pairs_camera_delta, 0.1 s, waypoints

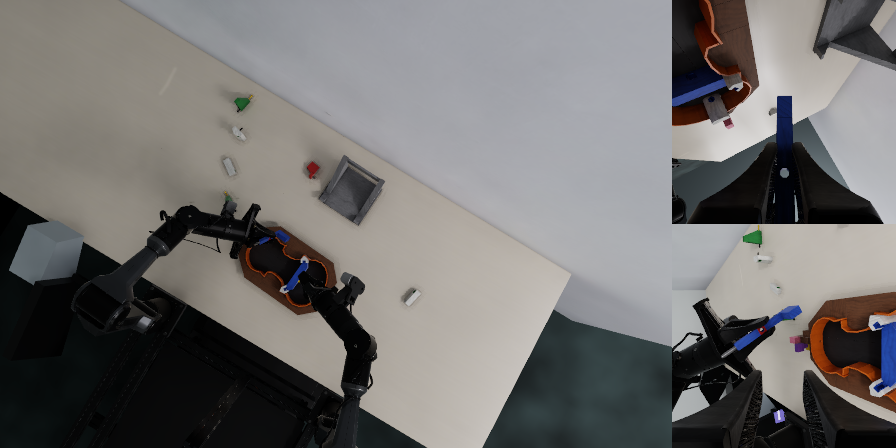R -71 138 1060, -58 -57 59, 39 44 81, 29. L -178 33 1131, 81 19 55, 46 -80 -39, 12. Camera 1314, -1 -8 -100

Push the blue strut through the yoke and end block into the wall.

R: position x=+1 y=-17 z=+10 rotation rx=-6.4 ry=-6.8 rz=+8.1 grip=-1 | L: position x=+18 y=-4 z=+17 rotation rx=-2.6 ry=-0.7 rz=-1.9 grip=-12
